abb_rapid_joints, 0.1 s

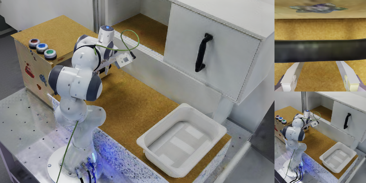R joints 42 -34 -14 -149 0 120 -13, 327 196 129, 0 16 -99, 100 0 0, 62. Camera -621 -871 1247, 58 48 -66, 67 -74 5
MoveAbsJ [42.1,-34.3,-14.0,-149.0,-0.5,119.6,-13.3], vmax, fine, tool0;
g_MoveTo 61.6;

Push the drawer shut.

MoveAbsJ [44.2,-30.8,-11.8,-146.7,1.7,121.1,-10.5], vmax, fine, tool0;
g_MoveTo 62.2;
